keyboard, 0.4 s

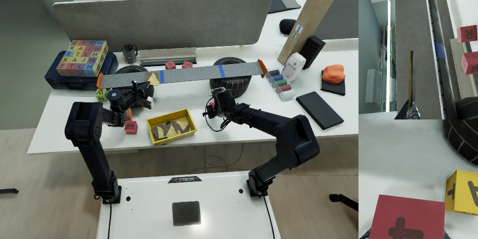R 156 777 565, -16 75 64, 97 -1 25, 45. L -166 681 649, 65 -4 76, -10 99 13, 0. Camera 858, -2 84 55, 100 3 0

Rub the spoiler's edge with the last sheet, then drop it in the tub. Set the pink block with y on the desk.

R> a2 f23 s6 i1 q1 x14 L> x1
